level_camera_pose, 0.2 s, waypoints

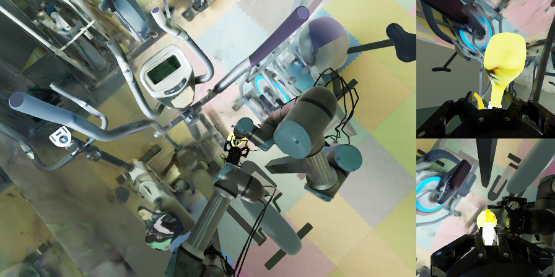R 173 1351 223, 0 100 0, -34 0 -94, 31. L 192 1381 217, 32 1 95, -93 17 31, 87. Camera 2190, 0 99 15, 100 0 0
R543838306500600500466500406031 L548845304532501595407517531087

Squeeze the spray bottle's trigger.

R543838306500600500465500406000 L547845306532501595407517531058
